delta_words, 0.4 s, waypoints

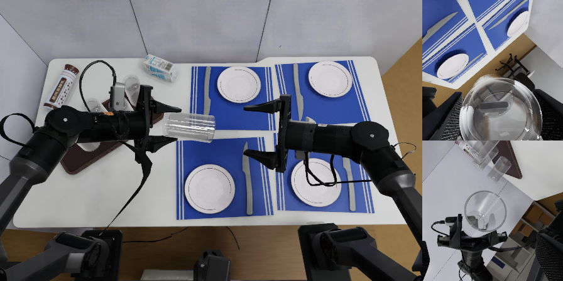R 86 559 236, -90 35 27, 2 64 -77, 94. L -86 573 259, 78 55 29, 16 -63 76, 59. Camera 863, 0 93 36, 100 0 0

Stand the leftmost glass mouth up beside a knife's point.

R left 2 up 4 away 4 tipleft 1 close 1 L right 46 up 17 near 19 tipnear 2 cw 1 tipright 15 close 41
